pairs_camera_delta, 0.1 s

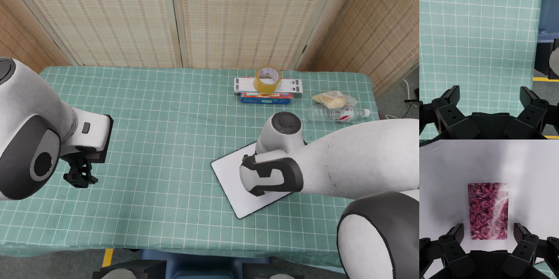R 182 90 875, 0 40 92, -99 12 -5, 72. L -272 54 590, -1 41 91, -3 91 -41, 85. Camera 863, 0 -39 -92

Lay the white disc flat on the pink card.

R: position x=+0 y=-1 z=-3 rotation rx=+0.1 ry=+0.0 rz=+0.0 grip=+1
